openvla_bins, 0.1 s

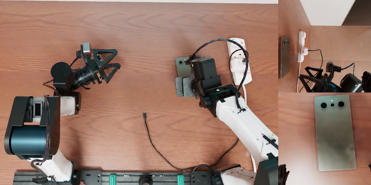R 187 -39 848, -7 -22 97, 99 -12 5, 95. L -79 -110 797, 86 -48 18, 1 -33 -94, 95. Camera 888, 1 -32 -95

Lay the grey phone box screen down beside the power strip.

127 128 126 128 128 129 254 128 128 128 128 128 128 254
